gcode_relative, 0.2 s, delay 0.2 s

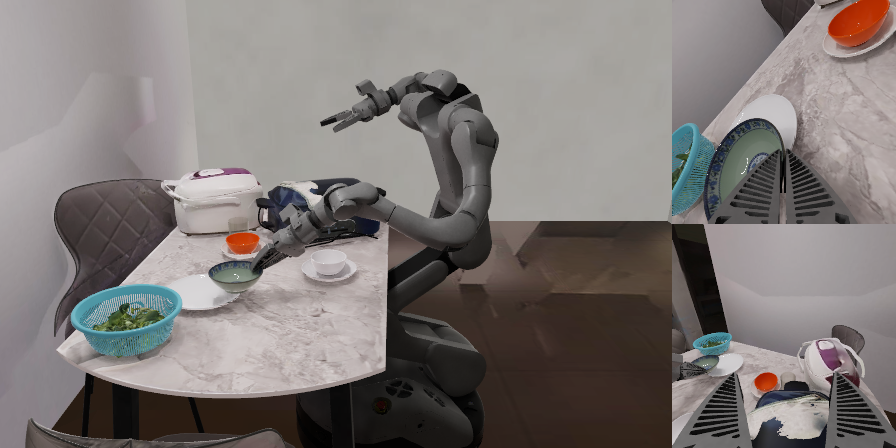R 264 -319 403, 94 3 -35, 2 -100 -2, 119. L 641 105 91, 64 -40 -66, -77 -36 -53, 4. Camera 964 1688 810, -32 -88 -34, -94 34 0

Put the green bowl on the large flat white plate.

T2 G91 G1 X21.6 Y-10.0 Z-6.3 A-0.2 B-0.1 C-5.6 S0.0
